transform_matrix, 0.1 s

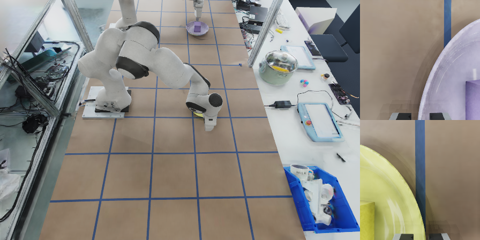R 541 -498 26, 0 29 -96, -1 -96 -29, 12. L 559 518 30, -1 -38 -93, 0 -93 38, 14. Camera 335 -1138 1010, 4 53 -85, 100 -3 3
right matrix: 1.000 -0.007 0.004 0.541 -0.008 -0.956 0.294 -0.498 0.002 -0.294 -0.956 0.026; gripper: 0.012
left matrix: 1.000 -0.001 -0.007 0.559 -0.003 -0.926 -0.379 0.518 -0.006 0.379 -0.926 0.030; gripper: 0.014

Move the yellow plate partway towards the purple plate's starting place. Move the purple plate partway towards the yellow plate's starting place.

right matrix: 1.000 -0.007 0.005 0.539 -0.008 -0.956 0.293 -0.498 0.002 -0.293 -0.956 0.028; gripper: 0.000
left matrix: 1.000 -0.002 -0.007 0.558 -0.004 -0.926 -0.378 0.518 -0.006 0.378 -0.926 0.031; gripper: 0.000
